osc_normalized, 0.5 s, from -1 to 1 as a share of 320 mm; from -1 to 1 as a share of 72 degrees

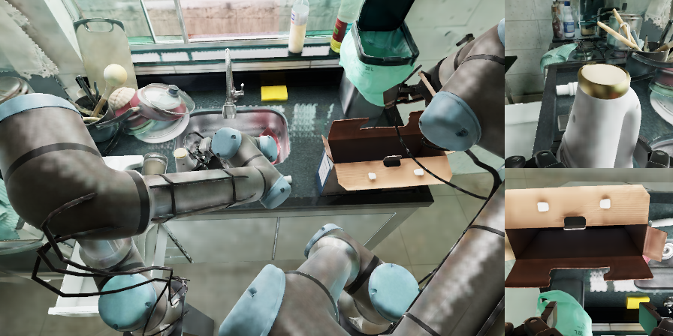R 369 -351 419, 48 1 -88, 0 100 1, 88. L 401 229 126, 15 86 -49, 98 -17 -1, 75. Camera -101 5 917, 53 0 -85, -3 -100 -2

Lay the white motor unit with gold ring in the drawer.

[0.000, 0.000, 0.000, 0.000, 0.000, 0.000, -1.00, 0.000, 0.003, 0.000, -0.004, 0.001, 0.005, 0.20]
